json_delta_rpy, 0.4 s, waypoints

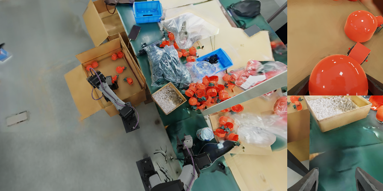R 272 -47 401, 14 86 -49, 99 -17 -2, 44. L -45 579 181, 37 76 -53, 93 -30 22, 58. Camera 46 42 1336, 10 26 -96, 94 -35 0

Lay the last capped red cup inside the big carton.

{"right": {"rotation": {"roll": -0.1, "pitch": 0.0, "yaw": 0.0}, "grip": 0.51}, "left": {"position": {"x": -2.8, "y": 6.0, "z": 2.7}, "rotation": {"roll": 1.4, "pitch": 1.3, "yaw": 0.6}, "grip": 0.20}}
